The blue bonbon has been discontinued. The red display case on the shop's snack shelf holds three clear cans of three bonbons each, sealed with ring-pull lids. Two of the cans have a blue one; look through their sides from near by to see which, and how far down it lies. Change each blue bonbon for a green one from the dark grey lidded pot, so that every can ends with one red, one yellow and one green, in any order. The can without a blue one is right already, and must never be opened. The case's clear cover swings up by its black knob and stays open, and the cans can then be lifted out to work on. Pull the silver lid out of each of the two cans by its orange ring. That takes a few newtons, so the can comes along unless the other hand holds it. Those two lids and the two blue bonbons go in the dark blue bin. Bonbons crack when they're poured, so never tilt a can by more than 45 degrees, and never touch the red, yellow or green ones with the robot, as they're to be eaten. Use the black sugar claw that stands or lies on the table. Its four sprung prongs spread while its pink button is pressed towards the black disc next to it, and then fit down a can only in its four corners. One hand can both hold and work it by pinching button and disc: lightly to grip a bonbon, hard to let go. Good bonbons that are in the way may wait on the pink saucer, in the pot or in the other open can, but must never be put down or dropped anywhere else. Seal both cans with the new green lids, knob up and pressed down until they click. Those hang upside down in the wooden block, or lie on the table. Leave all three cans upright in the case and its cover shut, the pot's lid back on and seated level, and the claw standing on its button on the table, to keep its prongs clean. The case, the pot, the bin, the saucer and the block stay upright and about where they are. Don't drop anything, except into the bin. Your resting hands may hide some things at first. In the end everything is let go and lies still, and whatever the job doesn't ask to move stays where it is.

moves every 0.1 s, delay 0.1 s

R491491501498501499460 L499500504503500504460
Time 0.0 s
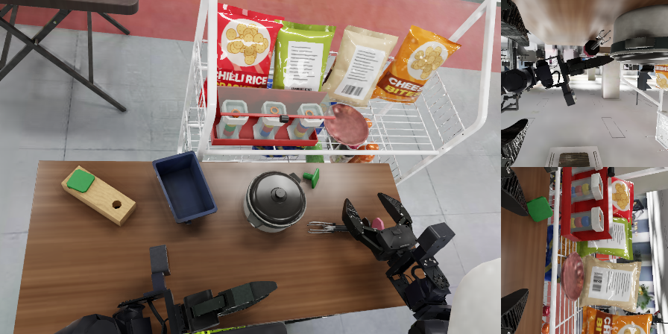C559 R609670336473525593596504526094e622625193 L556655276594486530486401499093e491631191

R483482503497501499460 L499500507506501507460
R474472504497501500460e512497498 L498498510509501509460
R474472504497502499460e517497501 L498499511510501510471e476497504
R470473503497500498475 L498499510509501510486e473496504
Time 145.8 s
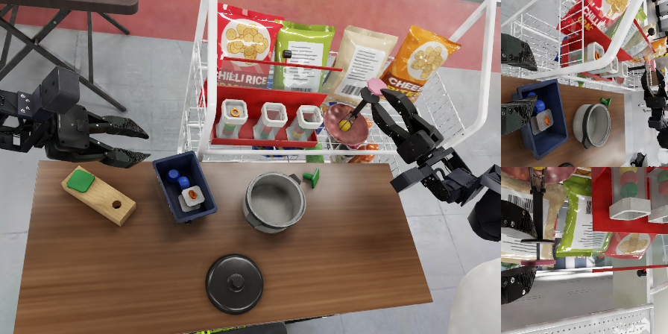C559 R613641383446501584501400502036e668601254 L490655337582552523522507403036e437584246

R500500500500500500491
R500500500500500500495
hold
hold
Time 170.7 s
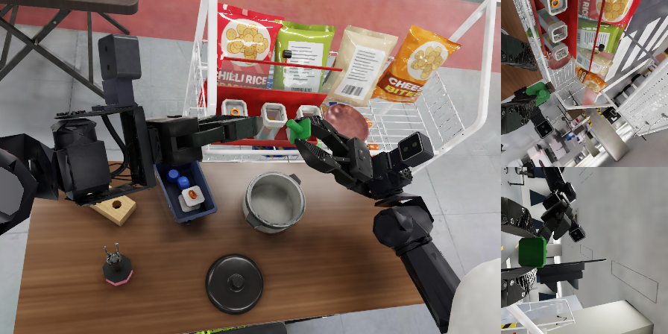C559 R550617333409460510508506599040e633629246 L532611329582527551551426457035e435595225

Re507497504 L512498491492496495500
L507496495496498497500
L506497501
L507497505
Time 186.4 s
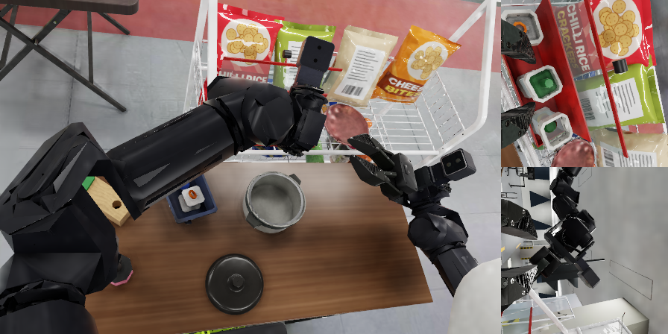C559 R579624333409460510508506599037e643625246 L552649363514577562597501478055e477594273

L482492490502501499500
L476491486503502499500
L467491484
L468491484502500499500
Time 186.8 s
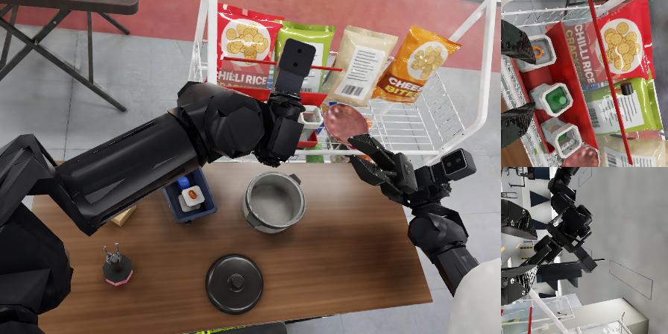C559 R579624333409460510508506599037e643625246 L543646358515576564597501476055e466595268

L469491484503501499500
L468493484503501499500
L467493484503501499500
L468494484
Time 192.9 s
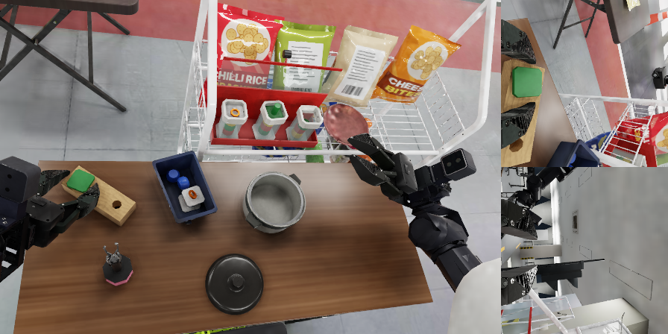C559 R579624333409460510508506599037e645623247 L461674326528558577594500466055e426579212

L498501500
L498501500
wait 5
R492500494496499497500 L499500499500500500465
R484500488492498495500 L499500499500500500465
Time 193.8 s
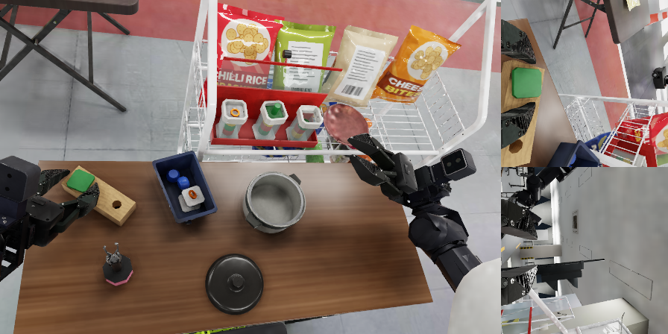C559 R579624333409460511508507599037e646623246 L461674326528557577594500466052e426579212

R474498482491495493500 L500492499500500500472
R468497481491495493500 L500484498500500500481
R468492488495496496500 L500474500500500500481
R470492494 L499469501500499500481
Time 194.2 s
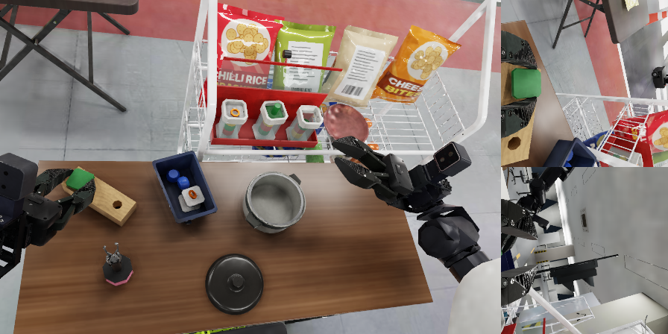C559 R570623329406469512506518598037e652620242 L461671326528558577594500465040e426577211

R482494499 L507466502502498495490
R493497499 L515466502503497491490
L516473501502497491490
L518474501503496490490
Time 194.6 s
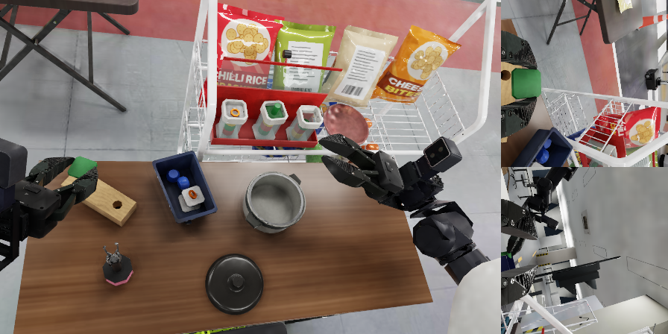C559 R563621328405470510504519598037e651621242 L464657326530554579595493468040e424570208

L521472501504495488490
L521478499502496489490
L521480498502496488490
L523476499503496486490
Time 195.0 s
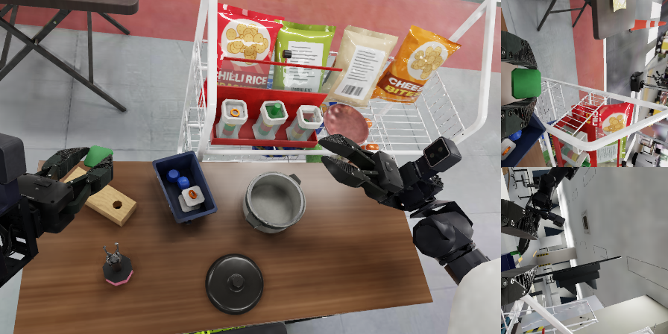C559 R563621328405470510504519598037e651621242 L472646327533545583594480473040e424567207

L521481498502497488490
L521481498501497488490
L524478499502496486490
L520483499502497489490
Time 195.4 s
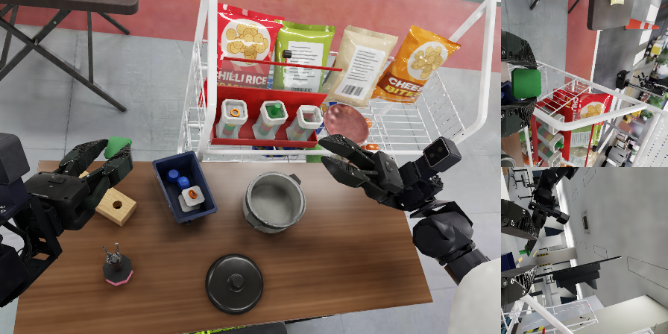C559 R562621328405470510504519598037e651621242 L479638328536537586591466476040e424567207

L522485498501497487490
L525481500502497484490
L521487499502498488490
L521488498501498488490
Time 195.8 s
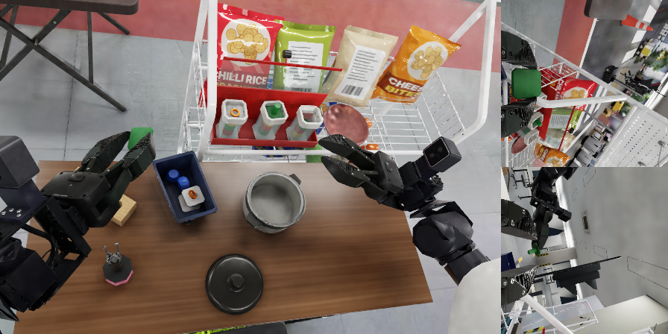C559 R562621328405470510504519598037e651621242 L488629328538526589584450479040e424569207

L526484499501498483490
L533482499502499480490
L533485499502499481490
L533487499502500481490
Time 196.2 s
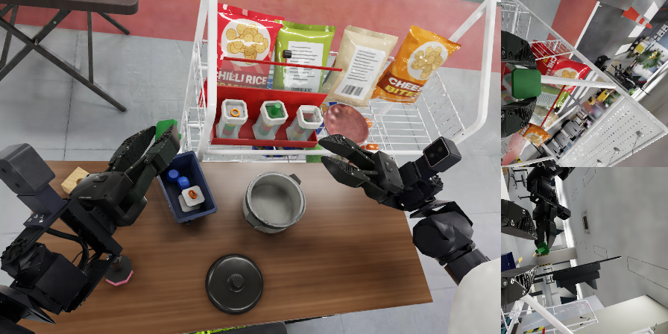C559 R562621328405470510504519598037e651621242 L499621329540513590570432479040e426577210

L532488500502500480490
L531492500502501480490e514537503
L532493499502502480490e516538502
L529497500501501480490
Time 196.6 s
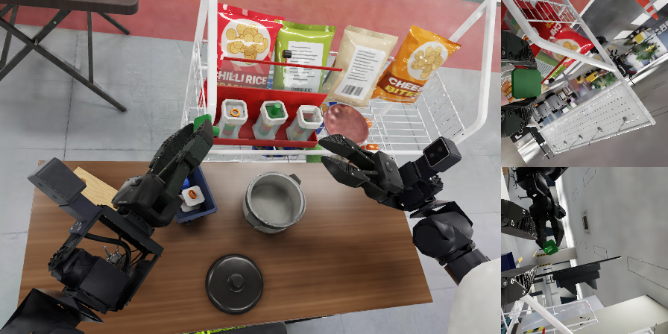C559 R562621328405470510504519598037e651621242 L512616329543498590549416474040e430589212

L529498501501502480490
L529500501501503481490
L529504501501504481490
L531506500501505481490
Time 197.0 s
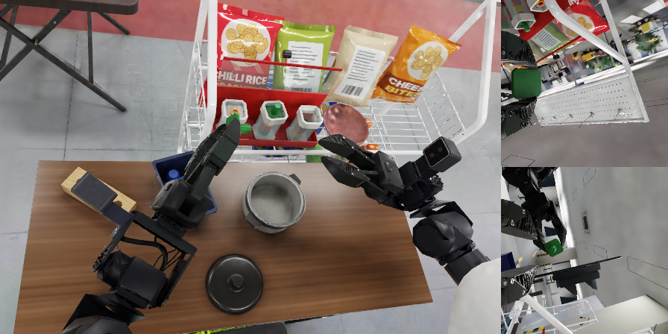C559 R562621328405470510504519598037e651621242 L524614330544483588523407470040e438603214

L531508500500505481490
L531508500500505481490
L529509501501505483490
L518508500500503490490e520518500
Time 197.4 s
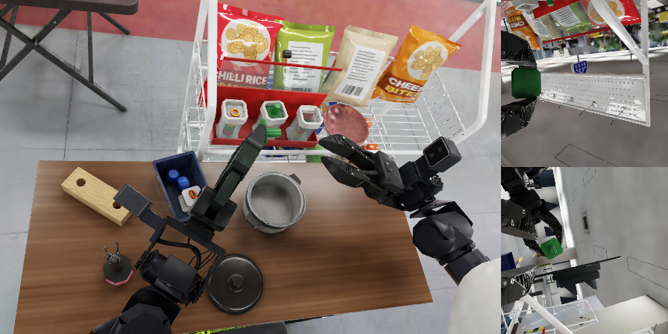C559 R562621328405470510504519598037e651621242 L536615330544469584495406468040e448614217

L515507500500503491490e517514499
L514505501501503490490
L515507501500503490490
L511505501500502493490
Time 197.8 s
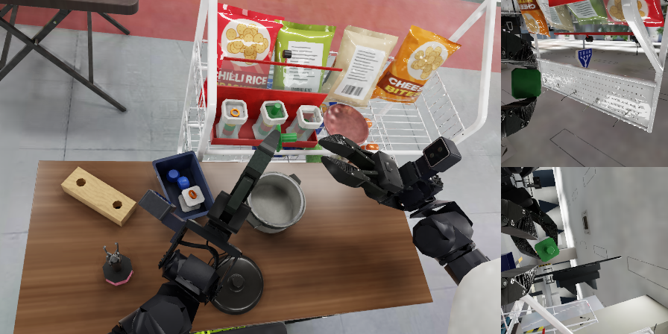C559 R562621328405470510504519598037e651621242 L542617330544462582482407467040e455619218

L510504501500502495490
L509503500500502495490
L508503500500502495490
L508504500500502495490
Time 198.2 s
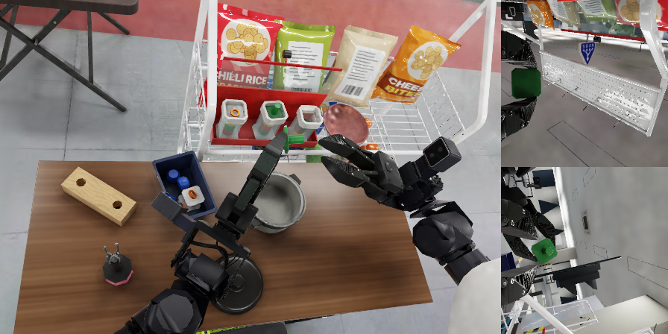C559 R562621328405470510504519598037e651621242 L546619330542458580472410467040e459622220

L508503500500501496490
L508503500500501496490
L505502499
L502502500
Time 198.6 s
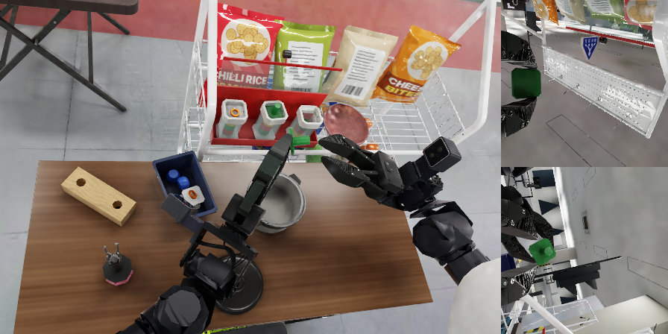C559 R562621328405470510504519598037e651621242 L549619330541455579467412467040e462624221

hold
hold
R495498500
R490495501
R485493500500499499500
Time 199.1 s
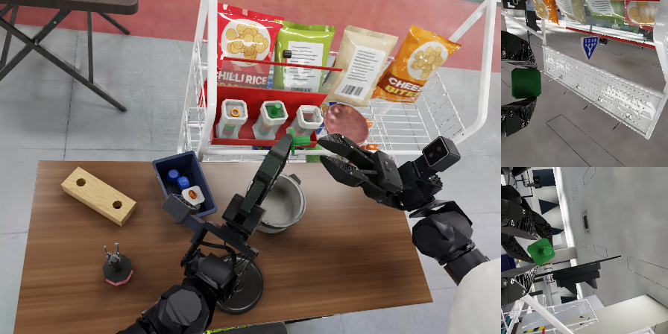C559 R562621328405470510504519598037e651621242 L549619330541455579466412467040e463624221

R485493501
R487494500
R490496500
R492497500
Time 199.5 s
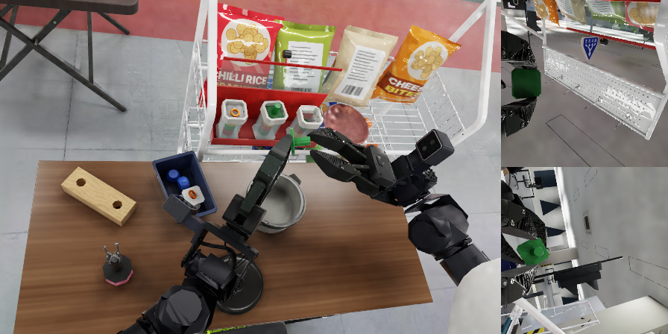C559 R556618328405471510504519598037e650621244 L549620330541455579466412467040e463624221

R493497501
R493498501
R493498500
R493498500
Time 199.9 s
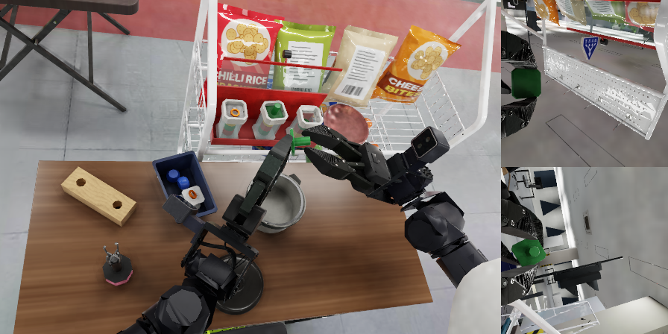C559 R553617329405471510504519598037e649622245 L549620330541455579466412467040e463624221

R496498500
hold
hold
hold
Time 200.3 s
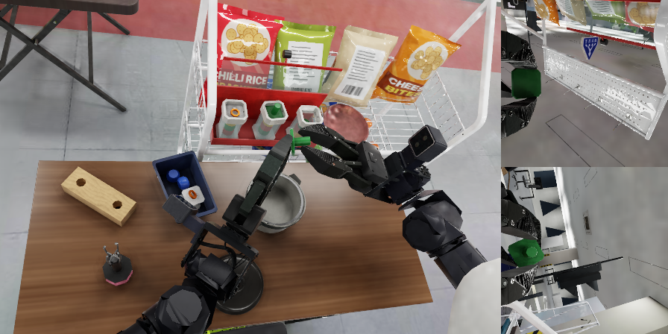C559 R551617329405471509504519598037e648622245 L549620330541455579466412467040e463624221

hold
R500500500499500500463
R500500500499500500463
R500500500500500500472
R500501500500500500487
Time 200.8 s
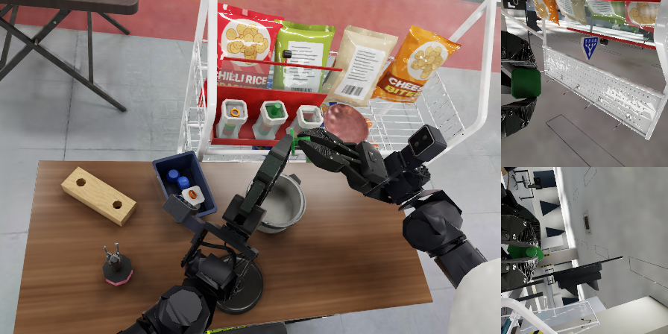C559 R551617329405471510504520598014e648622245 L549620330541455579466412467040e463624221

R501501500500500500487
R501501500500500500487
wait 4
L499500500500500500517
L499500500500500500517
L499500500500500500514
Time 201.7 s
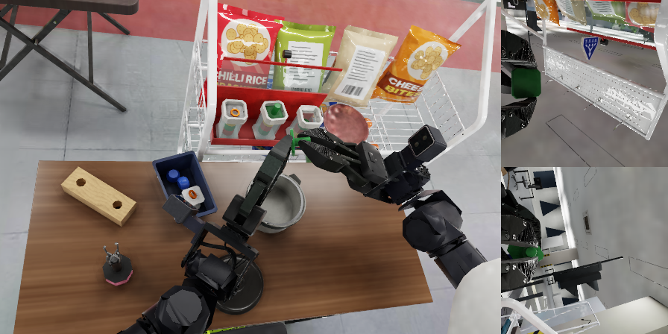C559 R551617329405471510504520598014e648622245 L549620330541455579466412467045e463624221

L499500500500500500507
hold
hold
hold
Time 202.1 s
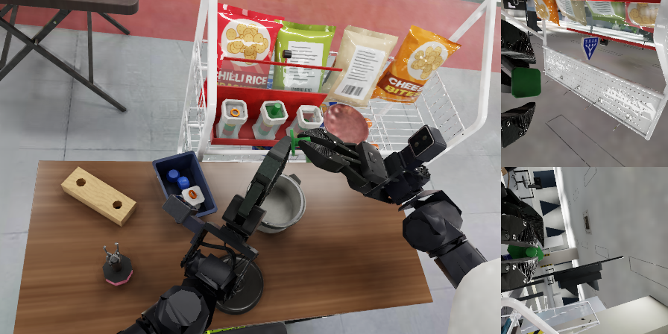C559 R551617329405471510504520598014e648622245 L549620330541455579466412467055e463624221

hold
L498502495
L495505490
L492511484
L491513479
R505504505500501495490 L491509480498499507500
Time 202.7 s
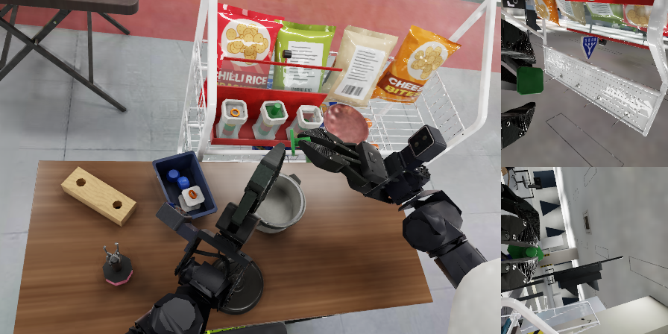C559 R551617329405471510504520598014e649621245 L546622326541454579466412467056e460623218

R510508511499502490490 L492504482498498514500
R516512518499502485490 L493497487499497518500
R519514522500503482490 L495496491498497519500
R522515524500504481490 L495494492499497519500
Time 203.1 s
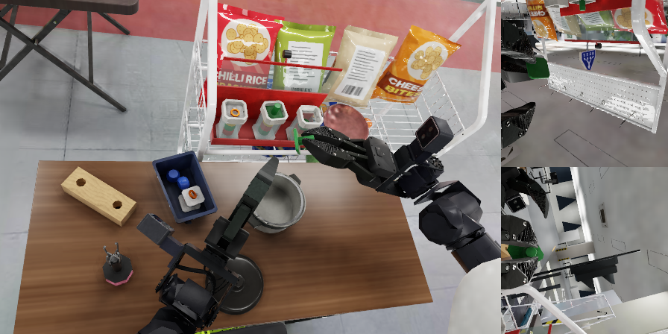C559 R556622334402487512509521597014e655617248 L543622321546465581486406468056e453618213

R522515523499503481490 L495495491499498520500
R522515524499503480490 L495497490499498520500
R521514524500503480490 L494496491499498519500e485485490
R521515523500503480490 L495499490499499519500e486485490
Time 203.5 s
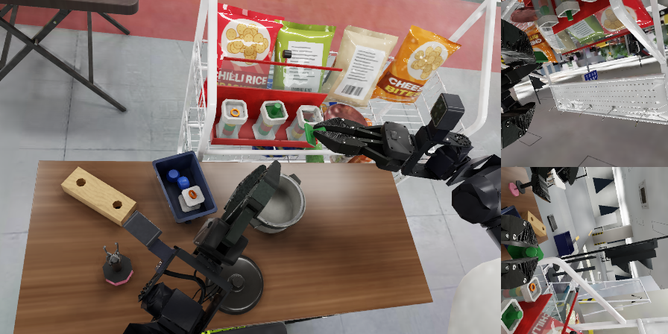C559 R565629343403515517520518596014e662608253 L540620318551480584514406469056e445611211

R521516523499504480490 L494501489500499520500
R521515524499504481490 L494505487500500520500
R521514523499503481490 L495506485500501519500
R522515524499503480490 L496510484500502520500
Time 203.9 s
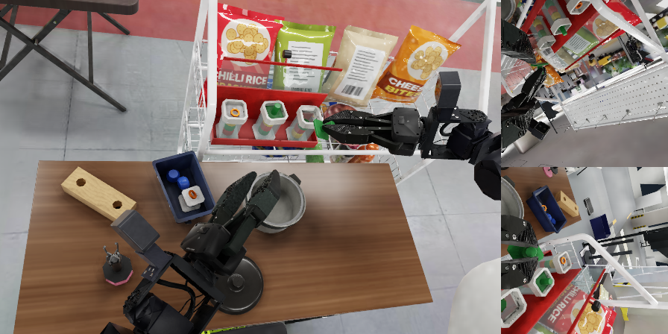C559 R574636352412542521529513595014e665600260 L538621313554495584540414470056e439604208

R522514525499503480490 L496512483500502520500
R521514525499504481490 L496514482501503520500
R521514524499504481490 L497516481501504520500
R518513520499503483490 L496519480500504520500
